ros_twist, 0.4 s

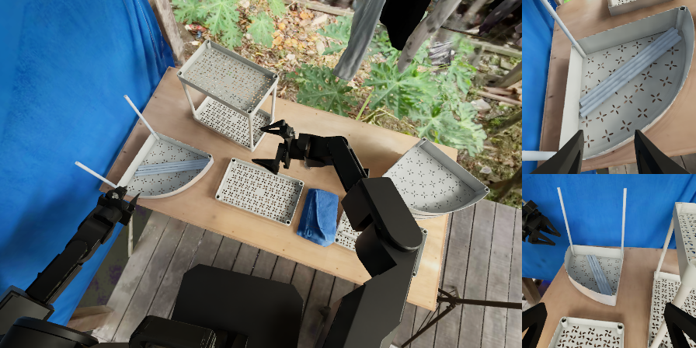R 541 -7 264, 3 98 -22, 100 -3 -1, 98. L 352 371 139, 82 -4 -57, -26 -92 -31, 41. Camera 191 -90 1026, 33 8 -94, 21 -98 -1

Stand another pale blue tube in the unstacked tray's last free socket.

right_twist: {linear: {x: 0.000, y: 0.000, z: 0.000}, angular: {x: 0.00, y: 0.00, z: 0.00}}
right_gripper: {position: 0.100}
left_twist: {linear: {x: 0.058, y: -0.059, z: -0.008}, angular: {x: 0.25, y: 0.51, z: -0.45}}
left_gripper: {position: 0.034}
